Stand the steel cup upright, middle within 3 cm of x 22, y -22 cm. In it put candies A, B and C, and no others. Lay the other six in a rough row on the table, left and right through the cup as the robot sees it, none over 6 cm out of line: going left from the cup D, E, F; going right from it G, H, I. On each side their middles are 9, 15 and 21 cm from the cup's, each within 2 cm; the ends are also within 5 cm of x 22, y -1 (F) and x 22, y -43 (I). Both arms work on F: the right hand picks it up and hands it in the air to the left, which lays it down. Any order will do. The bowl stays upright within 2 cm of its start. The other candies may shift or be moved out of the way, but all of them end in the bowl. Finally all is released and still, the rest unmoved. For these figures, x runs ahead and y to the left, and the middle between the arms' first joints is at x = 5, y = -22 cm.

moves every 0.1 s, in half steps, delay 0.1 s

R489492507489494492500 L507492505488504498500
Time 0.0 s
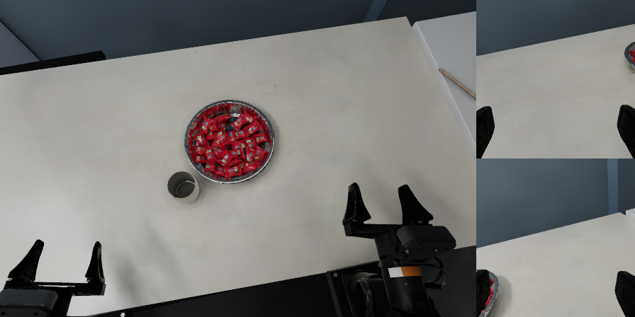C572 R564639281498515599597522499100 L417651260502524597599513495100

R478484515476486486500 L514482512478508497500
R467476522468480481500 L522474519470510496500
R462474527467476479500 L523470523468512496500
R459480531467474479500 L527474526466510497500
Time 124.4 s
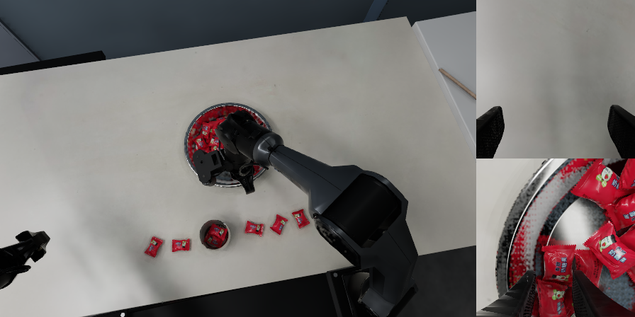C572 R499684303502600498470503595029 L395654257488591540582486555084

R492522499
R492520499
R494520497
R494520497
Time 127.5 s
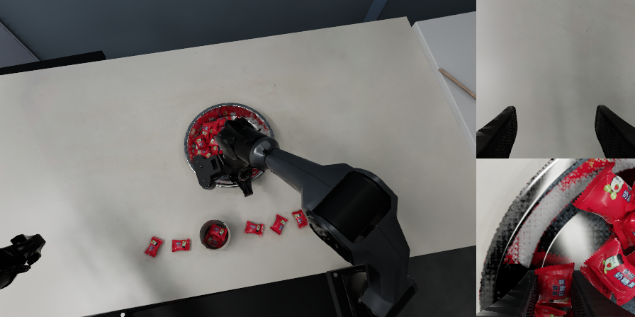C572 R498690303500600499468501595026 L395654257489591540582486555063

hold
R498470500 L513498506505494493500
R496440499502500500500 L525496512512488486500
R494420499 L532494517515484480500
R486400498503502507500 L544494520518482474500
R480388497505504511500 L549494523520480471500
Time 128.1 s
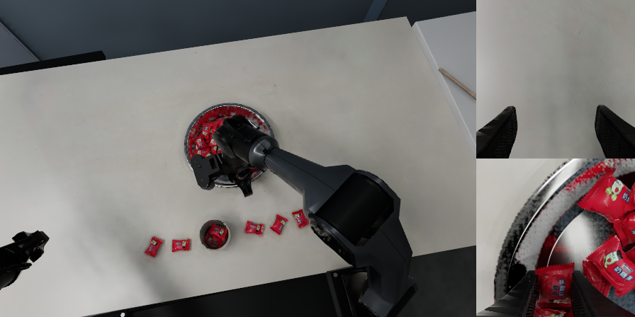C572 R497685302502600497467503595026 L397654259492590543578478559063

R482406497505504511500 L540494518518482476500
R466428481495508518500 L544492516520480475500
R452446465488512527500 L550488519520478471500
R436454451481516534500 L558486520523476465500
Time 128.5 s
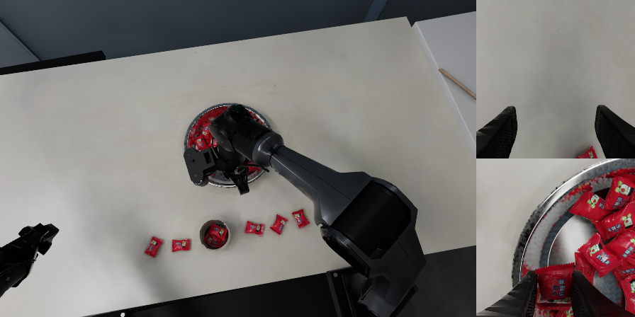C572 R494675300497600496470503595026 L404653261500587550567463565063

R427456445479520537500 L560484521523474463500
R425456445478522539500 L558484518522476461500
R425454447478522539500 L558482516520476460500
R424448455478524539500 L559480514518476458500
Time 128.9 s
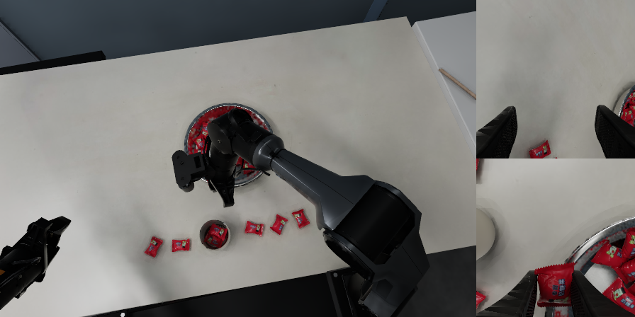C572 R484672291479596483478513597026 L413650264509580560548444568063

R423444459478526539500 L559480514516476458500
R426440463478526539500 L555478512514478456500
R428436466478526539500 L555478510514478456500
R431432472479528537500 L555476508514480456500
